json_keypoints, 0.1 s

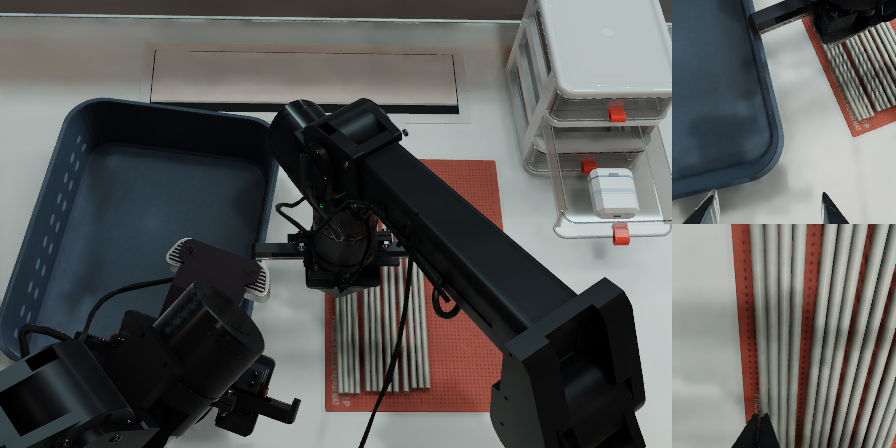R 383 -49 47, -3 -2 -100, 1 -100 2, 0. L 262 65 175, 53 -18 -83, -34 -94 -2, 48. Camera 4 0 861, 49 -5 -87, -2 -100 5
{"right": {"points": [386.7, -47.1, 166.4, 382.7, -39.1, 46.3, 383.0, -59.1, 46.7]}, "left": {"points": [198.4, 86.5, 274.8, 250.1, 33.3, 174.5, 273.3, 97.7, 175.6]}}

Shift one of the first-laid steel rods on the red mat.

{"right": {"points": [386.0, -46.2, 163.6, 382.4, -38.8, 43.5, 382.7, -58.8, 43.9]}, "left": {"points": [198.5, 86.4, 274.9, 249.8, 32.6, 174.4, 273.5, 98.5, 175.6]}}
